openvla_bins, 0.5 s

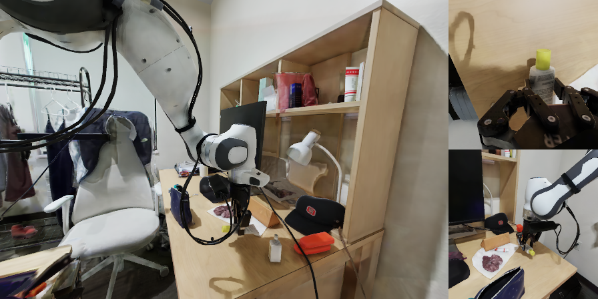R 50 268 555, -3 99 14, -24 -14 96, 44. Camera 394, 3 -99 -14

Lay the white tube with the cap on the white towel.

157 124 148 127 196 138 10
